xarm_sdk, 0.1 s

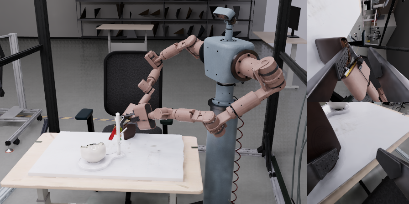R 538 -285 31, 71 40 -58, 50 -86 3, 82. L 524 -206 134, 48 -80 -36, 18 -31 93, 42. Camera 1022 1619 933, -32 -88 -34, -94 34 0
right.set_servo_cartesian([537.6, -285.1, 31.0, 176.9, -54.5, 32.8])
right.set_gripper_position(846)
left.set_servo_cartesian([523.6, -205.6, 133.9, 110.9, -0.4, 30.7])
left.set_gripper_position(437)

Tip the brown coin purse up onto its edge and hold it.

right.set_servo_cartesian([528.3, -292.1, 35.7, 174.3, -56.2, 34.0])
right.set_gripper_position(850)
left.set_servo_cartesian([525.5, -203.1, 132.6, 111.1, -0.3, 31.1])
left.set_gripper_position(436)
